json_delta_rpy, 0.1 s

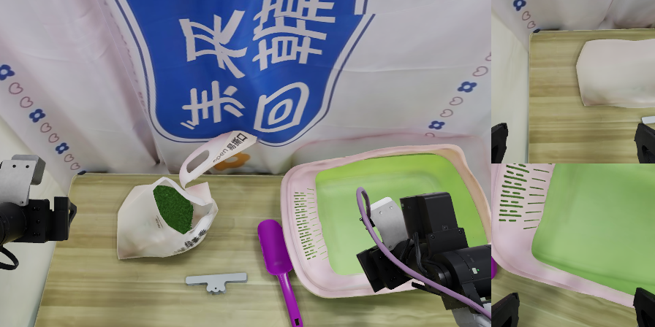R 257 -246 248, 33 9 -94, 48 -88 8, 79. L 275 355 329, 51 0 -86, 2 -100 1, 90. Camera 71 -5 943, 45 3 -89, 6 -100 0

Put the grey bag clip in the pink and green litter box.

{"right": {"position": {"x": -2.5, "y": 23.2, "z": -15.2}, "rotation": {"roll": -1.4, "pitch": 1.4, "yaw": 6.2}, "grip": 0.79}}
